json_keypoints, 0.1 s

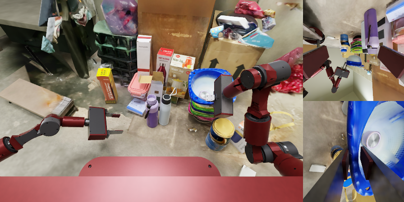R 526 -297 401, 43 -5 -90, 89 -11 44, 19. L 486 163 281, 25 -85 -47, 96 27 1, 92. Base. Camera 91 -2 928, 65 -1 -76, 0 -100 1
{"right": {"points": [473.6, -290.6, 509.2, 508.3, -294.7, 392.8, 542.7, -299.1, 409.6]}, "left": {"points": [457.0, 265.2, 337.2, 540.3, 178.3, 282.0, 432.5, 148.0, 280.7]}, "base": [0.0, 0.0, 0.000]}

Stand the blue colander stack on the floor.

{"right": {"points": [474.0, -291.8, 508.4, 517.5, -296.4, 396.2, 535.3, -298.6, 404.9]}, "left": {"points": [457.0, 265.2, 337.3, 540.4, 178.3, 282.1, 432.6, 148.0, 280.8]}, "base": [-4.0, -5.7, 0.021]}
